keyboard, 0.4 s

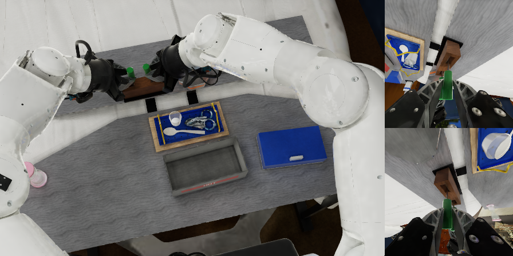R -113 872 496, -67 74 12, -15 2 -99, 18. L -158 871 484, 56 71 42, -60 -1 80, 18. Camera 1143, 0 93 36, 100 0 0

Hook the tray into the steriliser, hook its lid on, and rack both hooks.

R> r46 s1 x18 L> r30 x18
